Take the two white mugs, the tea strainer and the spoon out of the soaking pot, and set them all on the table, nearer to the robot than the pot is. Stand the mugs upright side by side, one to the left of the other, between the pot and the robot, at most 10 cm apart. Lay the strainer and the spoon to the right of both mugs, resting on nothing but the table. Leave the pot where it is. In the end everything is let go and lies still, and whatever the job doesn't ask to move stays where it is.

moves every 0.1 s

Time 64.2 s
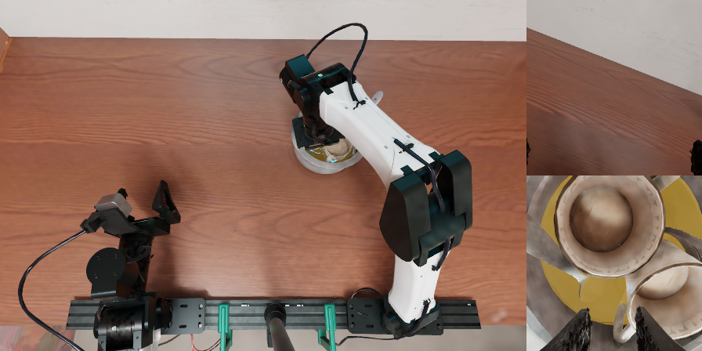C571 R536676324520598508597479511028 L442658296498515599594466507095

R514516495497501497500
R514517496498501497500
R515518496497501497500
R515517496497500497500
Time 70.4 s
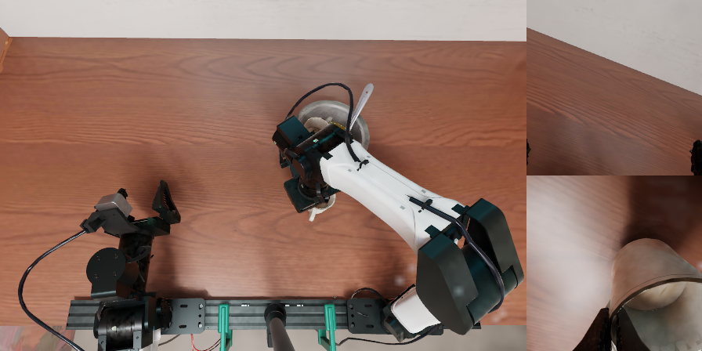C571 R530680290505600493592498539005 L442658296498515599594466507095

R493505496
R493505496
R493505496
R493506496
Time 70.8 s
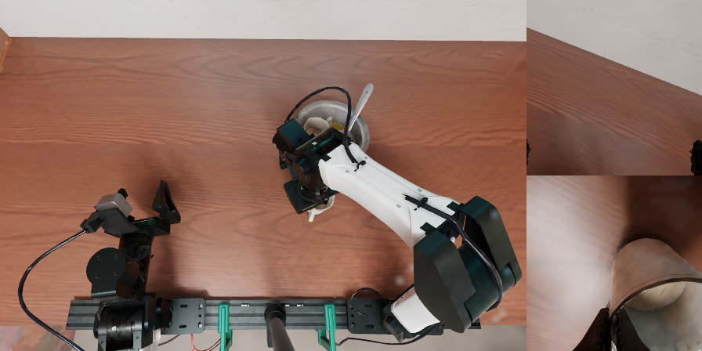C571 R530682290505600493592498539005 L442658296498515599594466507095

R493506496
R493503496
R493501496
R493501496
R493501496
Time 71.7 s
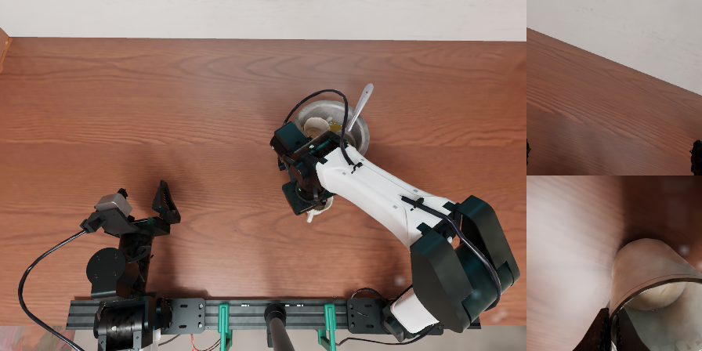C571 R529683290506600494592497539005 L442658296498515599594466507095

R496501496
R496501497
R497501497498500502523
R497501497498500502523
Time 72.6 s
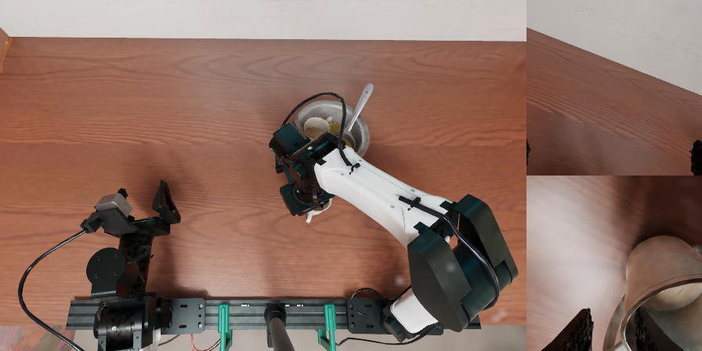C571 R527684288502600490592502539027 L442658296498515599594466507095

R500471508504500500500
R499462509505507501500
R496455513508515503500
R497456513509521503500
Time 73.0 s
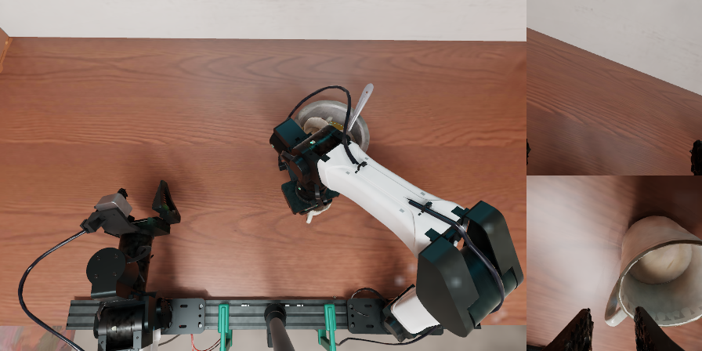C571 R527677287503599489595501532027 L442658296498515599594466507095

R497458513509525503500
R500464516508527502500
R503468520508528502500
R506473527509528502500
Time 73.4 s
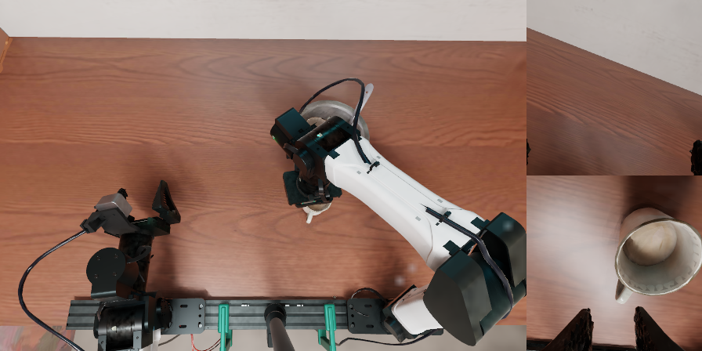C571 R526670289501600491600500510027 L442658296498515599594466507095

R510477533509529502500
R513480537509529502500
R514484539508529501500
R514488539507529501500
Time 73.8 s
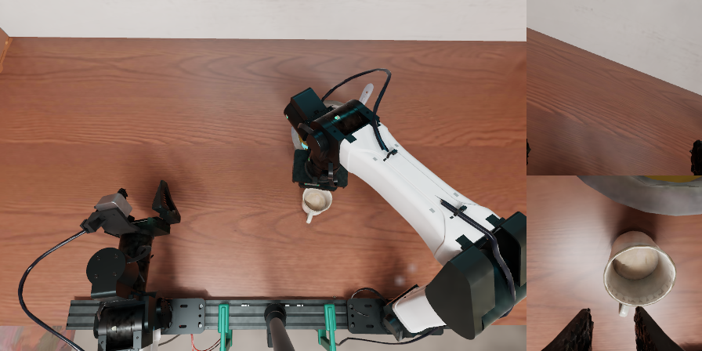C571 R528667296498600496599502485027 L442658296498515599594466507095

R515491539506528500500
R515492539506528500500
R514491541507528500500
R514492541507529500500
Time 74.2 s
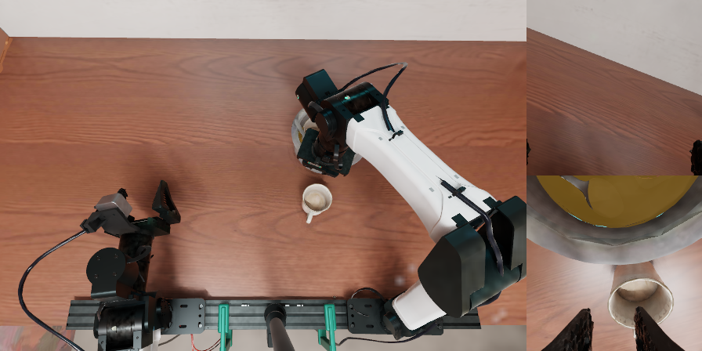C571 R530667307497600500590502456027 L442658296498515599594466507095

R515493541507529500500
R516496541507528500500
R516498539507525500500
R515498534506521500500
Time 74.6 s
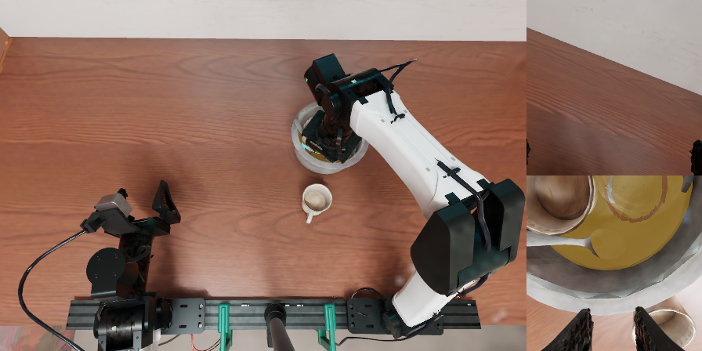C571 R533668318497600504576504436027 L442658296498515599594466507095

R514498530505518499500
R512497528505515499500
R511497526506513499500
R511496523506511499500
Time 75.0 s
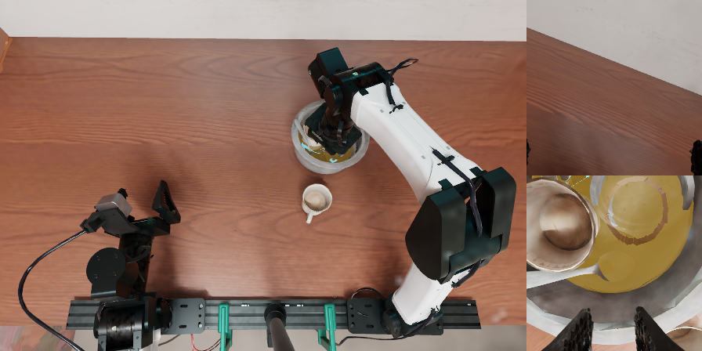C571 R534670323498600505568505426027 L442658296498515599594466507095

R510494520505509499500
R510494519505509499500
R510495520505508499500
R511496520504509499500
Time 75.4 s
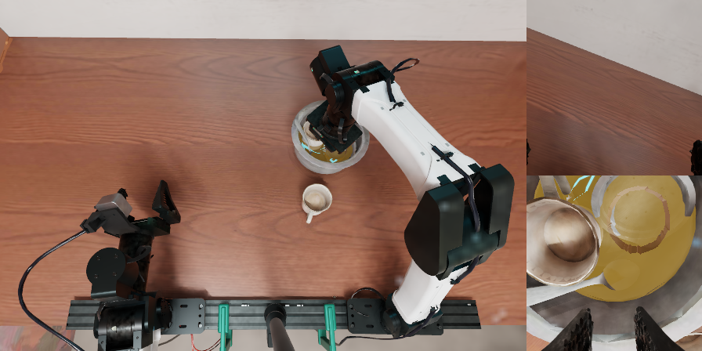C571 R535671325498600506563506422027 L442658296498515599594466507095

R510496520504508498500
R509495517504506498500
R508493514504505498500
R508492513505504499500
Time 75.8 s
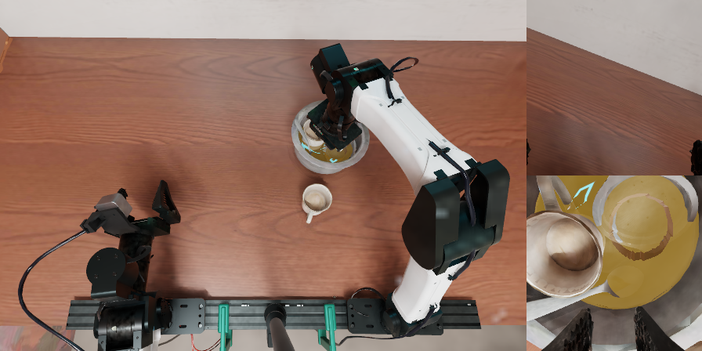C571 R535672327498600506560506420027 L442658296498515599594466507095

R508492513505503499500
R508493512504503498500
R509493511503503498500
R507493510503502499500
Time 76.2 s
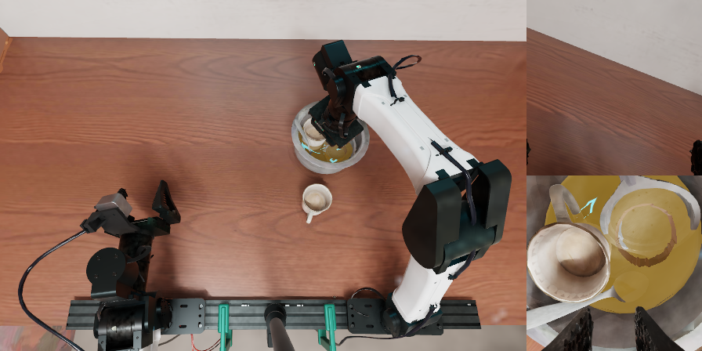C571 R536671329499600509559508420027 L442658296498515599594466507095

R505496505
R502500501
hold
hold
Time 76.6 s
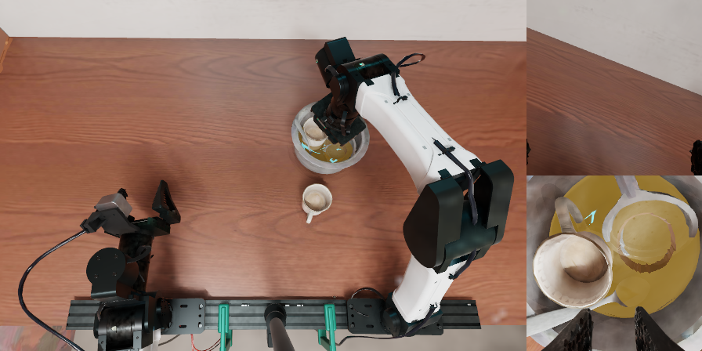C571 R537670331500599510558509419027 L442658296498515599594466507095

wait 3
R500508502
R501517504501500500500
R501524505
R504529499499500499500
R505530494497500498500
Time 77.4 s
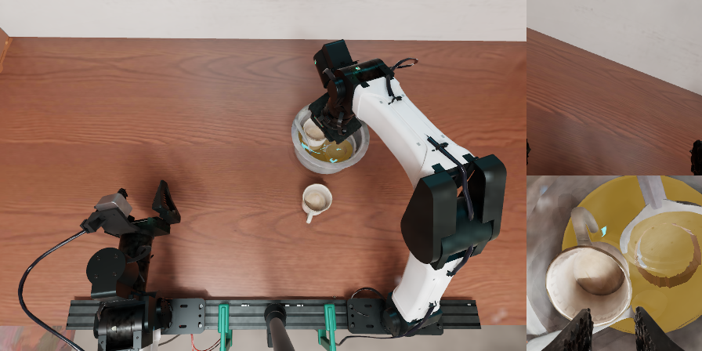C571 R536675334498599515558513419027 L442658296498515599594466507095

R505526493497500498500
R505522494
R505520494
R505520493
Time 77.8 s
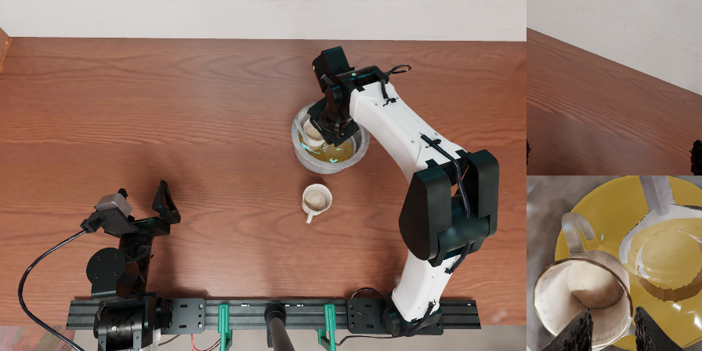C571 R536679335499599515557513419027 L442658296498515599594466507095

R505519493
R505519493498500499500
R505519494
R505516492497500498500
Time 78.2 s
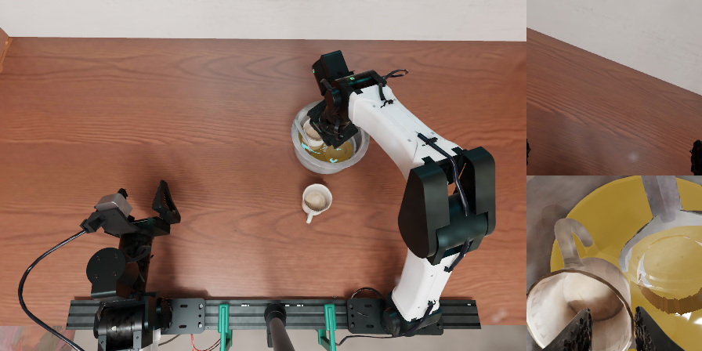C571 R537682336499599516557513419027 L442658296498515599594466507095

R504513492497499498500
R504511492
R503510492
R503510492
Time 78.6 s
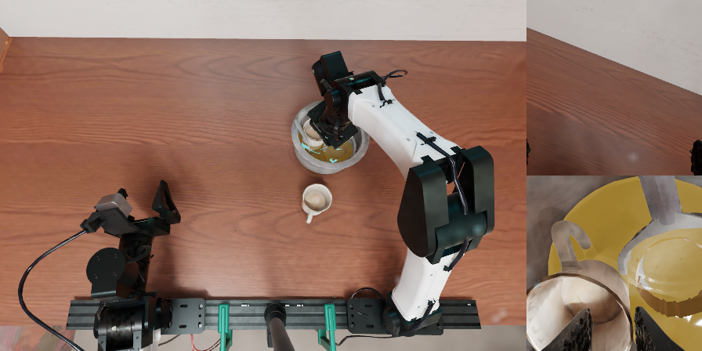C571 R537682336499599515557513419027 L442658296498515599594466507095

R503510491
R502508493
R501504496
hold
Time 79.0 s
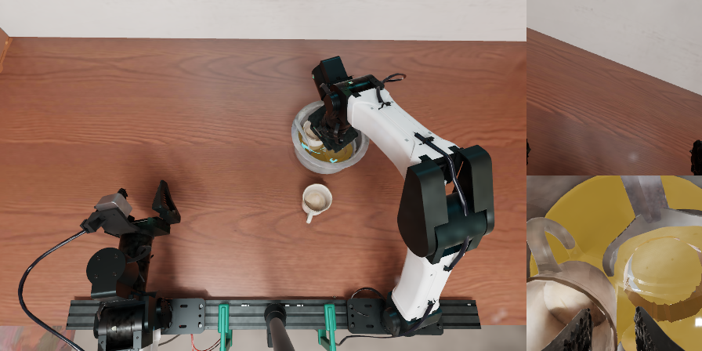C571 R538684334500599513558510419027 L442658296498515599594466507095

hold
hold
hold
hold
R500500500500500501473
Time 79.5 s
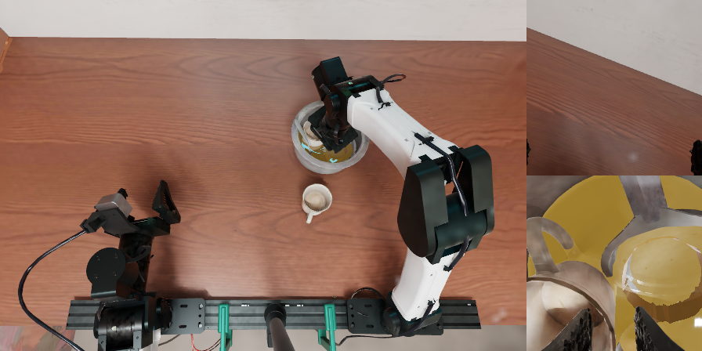C571 R538685334500599513558510419018 L442658296498515599594466507095

R500500500500500501473
R500499500500500501491
R500499499500500500495
R500499499500500500495
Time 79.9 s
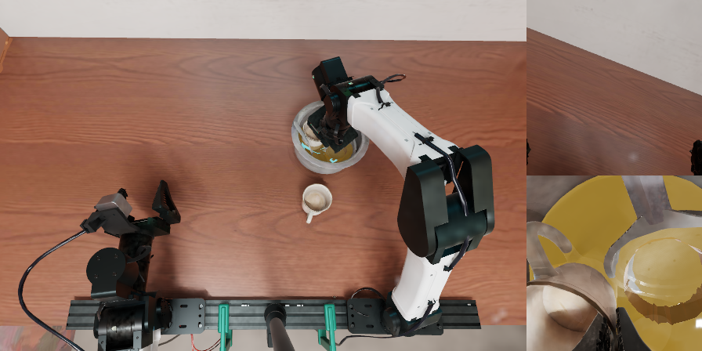C571 R538685334500599513558511419006 L442658296498515599594466507095

R500499499500500500495
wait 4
R500487502501501499495
R500475504503501498495
R499460508505500498495
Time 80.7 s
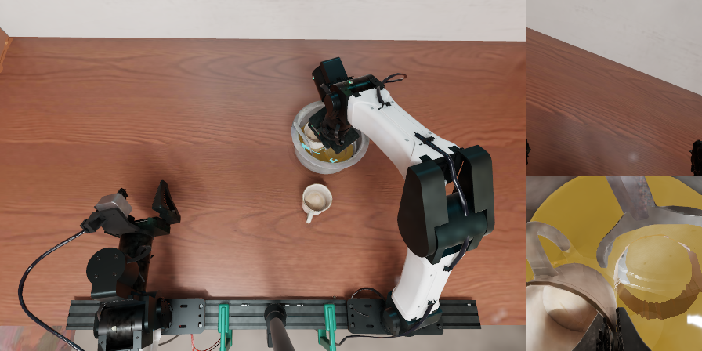C571 R539684331502600509558506419006 L442658296498515599594466507095

R497446514508500499495
R494429520511500500495
R493419520512500501495
R498419508510498501495
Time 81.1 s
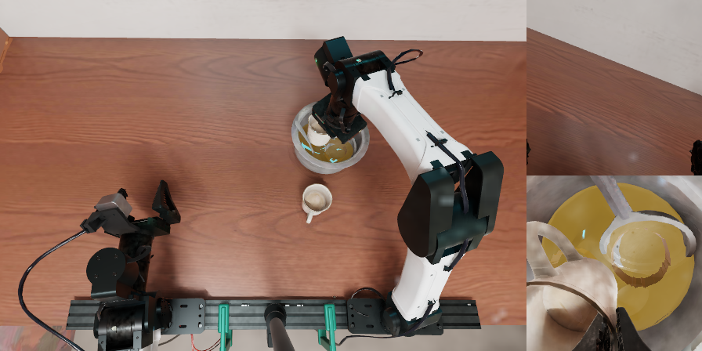C571 R540670332505600508558503419006 L442658296498515599594466507095

R502425495508496502495
R507444482507491502495
R510459477508487503495
R514473469506484502495
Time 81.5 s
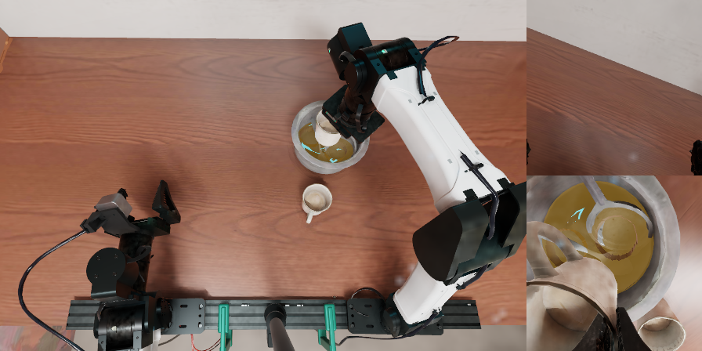C571 R543657323504599509565504424006 L442658296498515599594466507095

R510483478504488502495
R510488478504486502495
R511490474505484503495
R515488467505483503495
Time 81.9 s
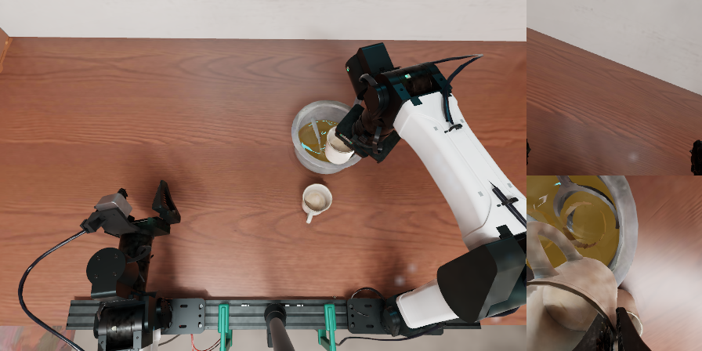C571 R549657313503600509574504433006 L442658296498515599594466507095

R515485467506482504495
R514486467505481504495
R513490466504480503495
R506491479504485503495
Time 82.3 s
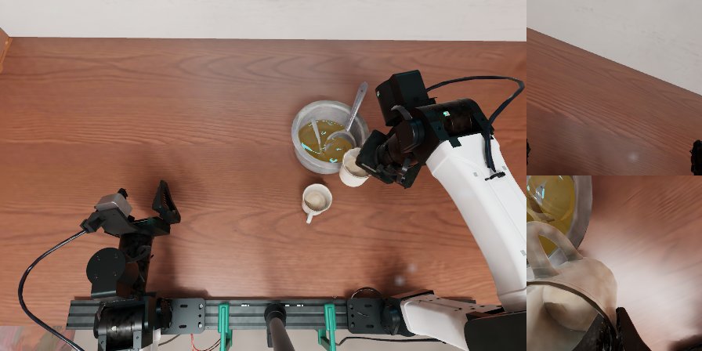C571 R556655300500599511584506446006 L442658296498515599594466507095

R505499480504485503495
R507507477503484503495
R508509475502485503495
R503516487504489503495
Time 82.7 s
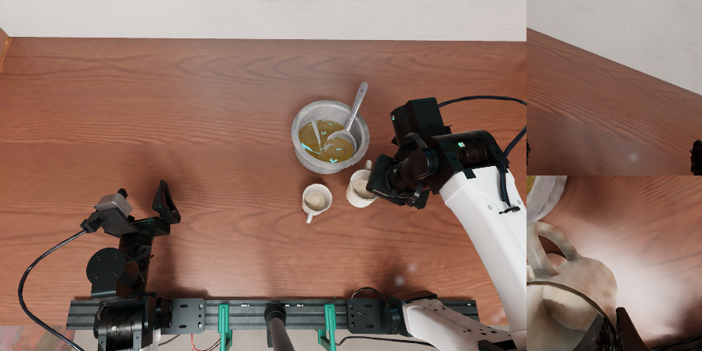C571 R560660291498599510590506457006 L442658296498515599594466507095

R499525498505493503495
R498534499503496503495
R498521499502498503495
R497518501502498503495
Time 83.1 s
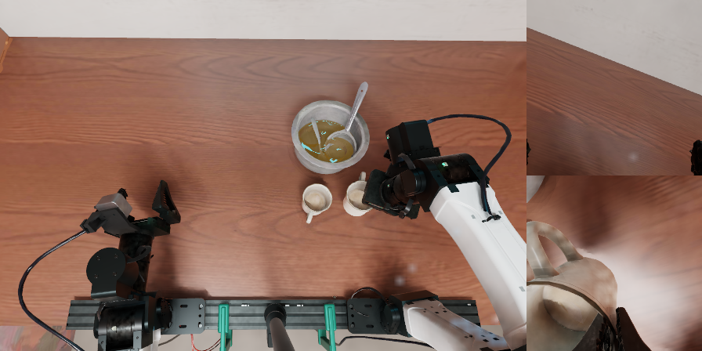C571 R561671289497599511592507461006 L442658296498515599594466507095

R496517505504499503495
R496520503502499503495
R496515502
R496512504
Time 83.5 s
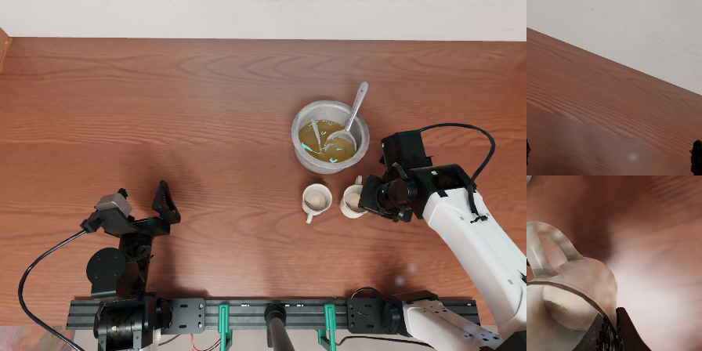C571 R561678289497599512592508462006 L442658296498515599594466507095

R496512505
R496511504
R496509503
R496506504
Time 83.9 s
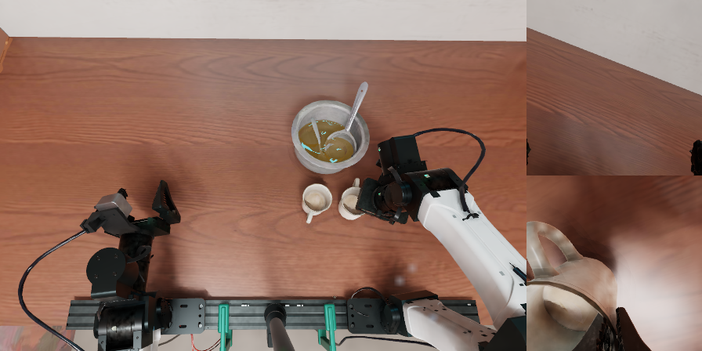C571 R561682289497599512592508462006 L442658296498515599594466507095

R496505505
R496505505
R496506504
R496505504
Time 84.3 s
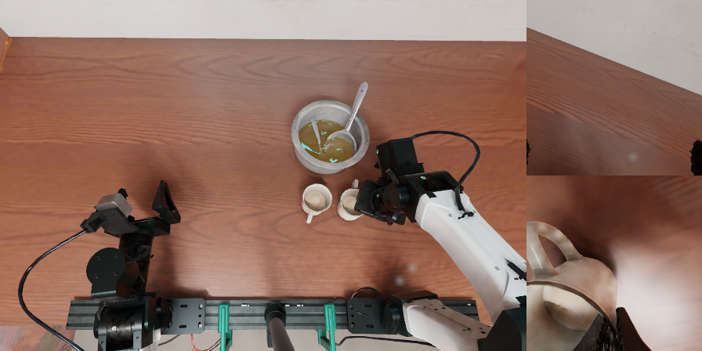C571 R561685289497599512592508462006 L442658296498515599594466507095

R496502504
R496500505
R495499505502500502495
R496498505
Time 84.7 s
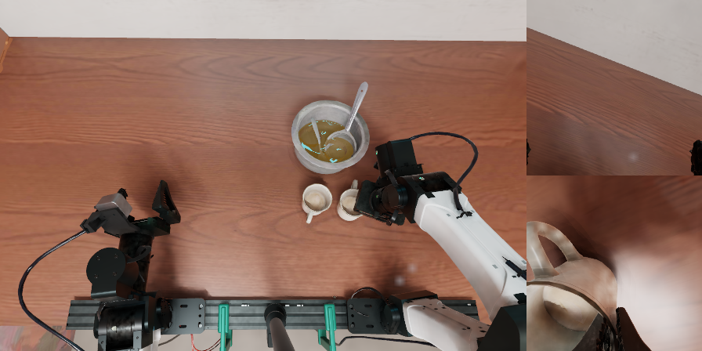C571 R561686289497599512592508462006 L442658296498515599594466507095

R496498504
R496498504
R496498504
R496499503
R497499503
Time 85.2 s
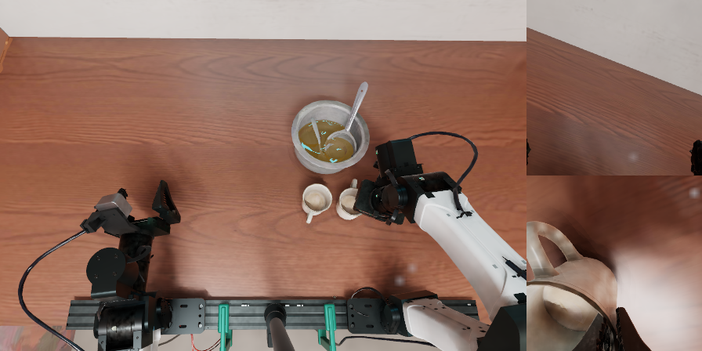C571 R561686290496599513592509462006 L442658296498515599594466507095

R498499502
R499499502
R500498502
R500498502
R500498502
R500498502
R500498502
R500498502
R499498502
R500498502
R500498502
R500498502
R500498502
R500498502
R500499502
R500499501
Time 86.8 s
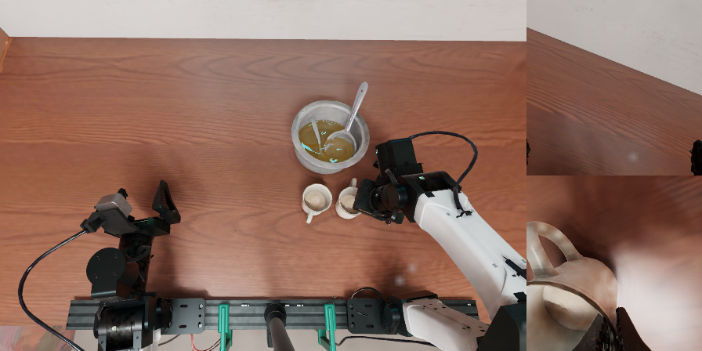C571 R560685290495599514592510462006 L442658296498515599594466507095

hold
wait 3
R500500500500500500523
R500500500500500500523
R500501499500500500515
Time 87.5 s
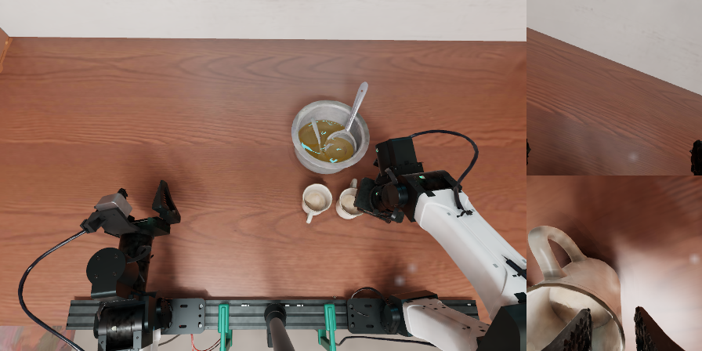C571 R560685291495599514592510462027 L442658296498515599594466507095

R500502498
R500502498
R500502498
R500487502501500500500
R501472507503500500500
R499453508506493499500
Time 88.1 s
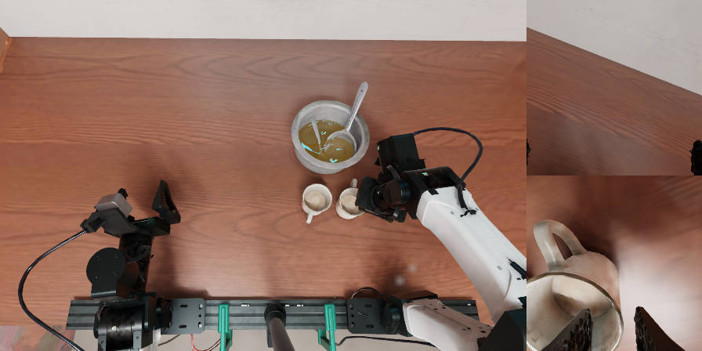C571 R560681290495599513592509462028 L442658296498515599594466507095

R497441507509486497500
R490454517509482496494
R484471529508481495494
R483488527504483495500
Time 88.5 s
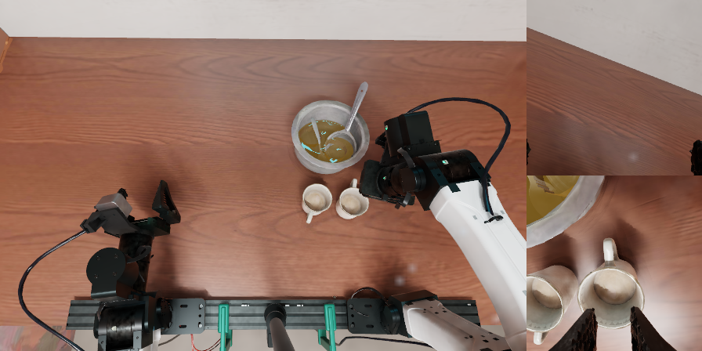C571 R557666297493598521597512477022 L442658296498515599594466507095

R484497528502485494500
R484498533504486494500
R481497540506486494500
R487498528505490495500
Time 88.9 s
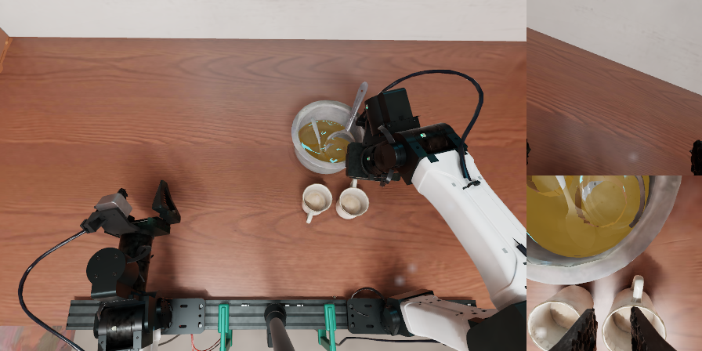C571 R551666307493597524599510491022 L442658296498515599594466507095

R487499528505490495500
R485500531505489494500
R481500539506487494500
R487502527504490494500
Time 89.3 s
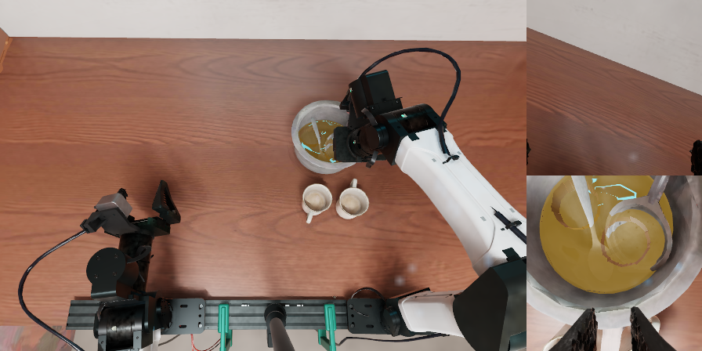C571 R546666318493596528600507501022 L442658296498515599594466507095

R488505526504491495500
R487507526504491495500
R486508527503491495500
R490508518502493495500
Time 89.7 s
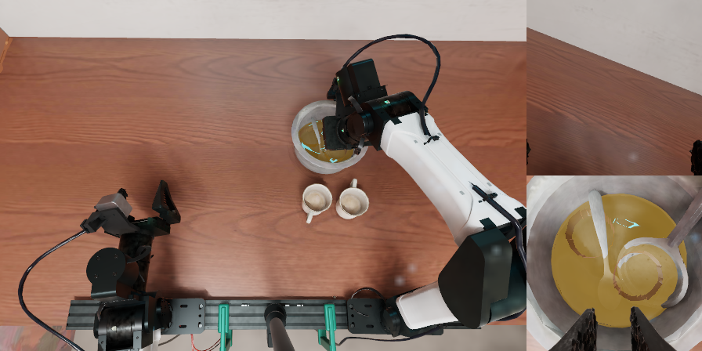C571 R542668326492595531599505509022 L442658296498515599594466507095

R492506516502494496500
R492505515502495496500
R492506515502495496500
R493507512502495496500
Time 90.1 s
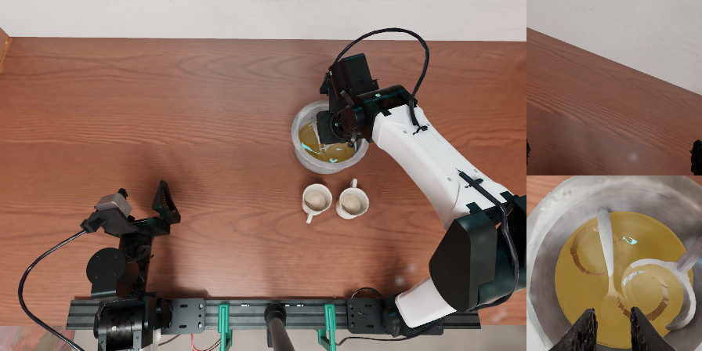C571 R540670330492594532599504513022 L442658296498515599594466507095

R495505509502496497500
R495504509501497497500
R495504509501497497500
R494506510501497497500
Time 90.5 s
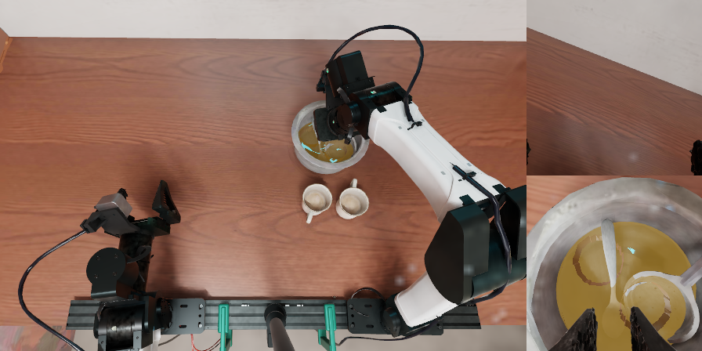C571 R539671332492594533599503515022 L442658296498515599594466507095

R495506508501496497500
R496505507501497497500
R497503504501497497500
R497502504501498497500
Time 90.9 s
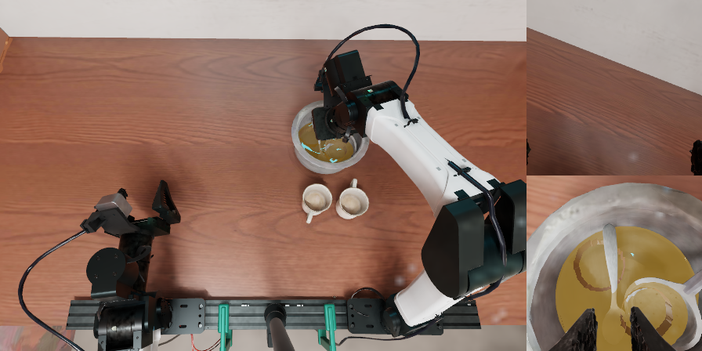C571 R539671334492594533599503516022 L442658296498515599594466507095

R497502503501498497500
R497502503
R499502502
R500502502
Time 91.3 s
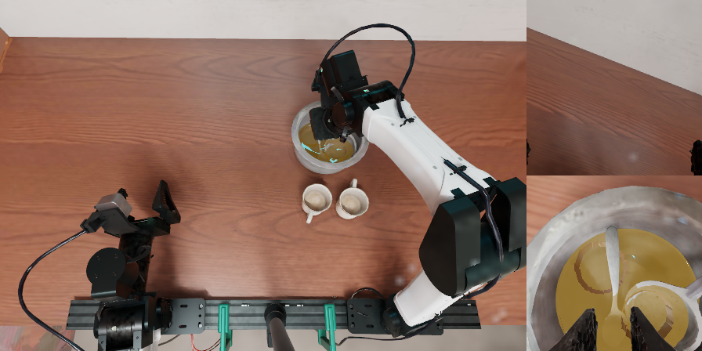C571 R538672334493594533598501518022 L442658296498515599594466507095

hold
hold
hold
hold
R499512507496500504500
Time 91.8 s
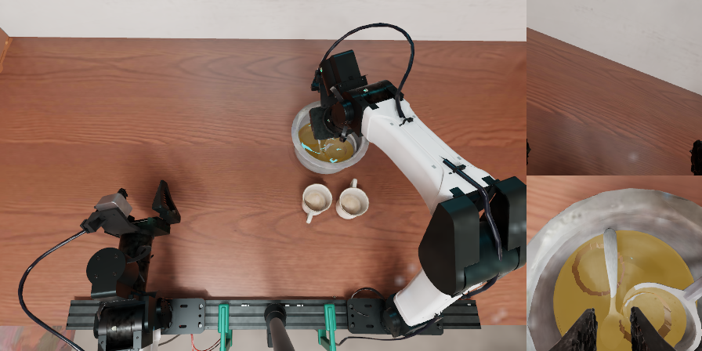C571 R538672335494594534598500518022 L442658296498515599594466507095

R498524515492499507500
R498534517490499508500
R500535513489499509500
R501528510491500509500
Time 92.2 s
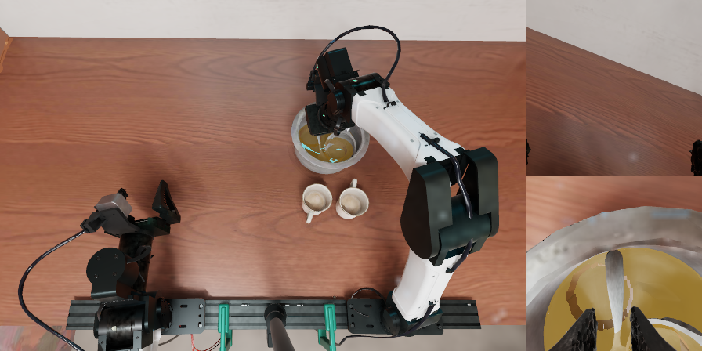C571 R537683340490596525598506519022 L442658296498515599594466507095

R500515506495500507500
R499512503497500506500
R499511502498500504500
R500513501498500503500
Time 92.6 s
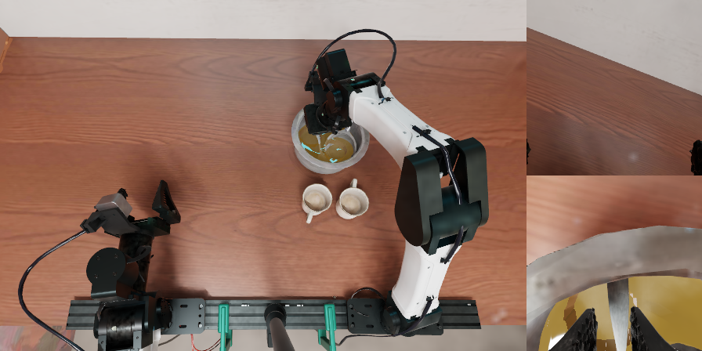C571 R536687342486596523598509519022 L442658296498515599594466507095

R502514500498501503500
R502511499498501503500
R502512497497501502500
R503514495496501502500
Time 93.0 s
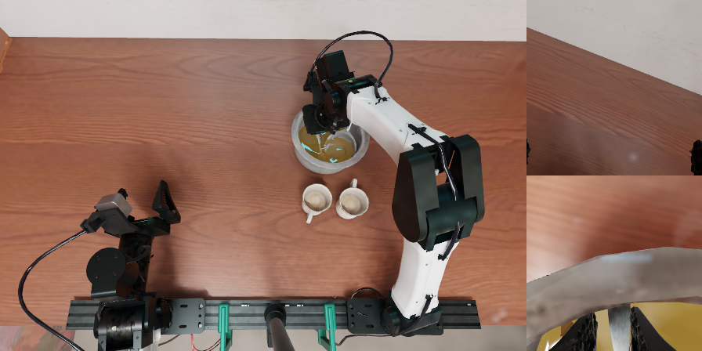C571 R535689343486596524598510519022 L442658296498515599594466507095

R502515495497501502500
R502516495497501502500
R503516493496501502500
R504516489494501502500
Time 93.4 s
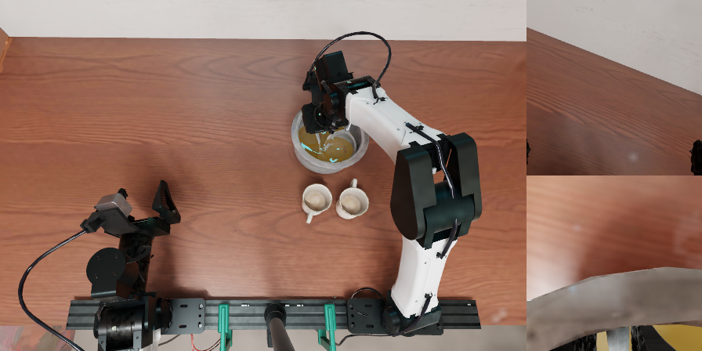C571 R535690345486596526598510520022 L442658296498515599594466507095

R503513489495501502500
R503512489495501502500
R504512489495501502500
R504512489495501502500
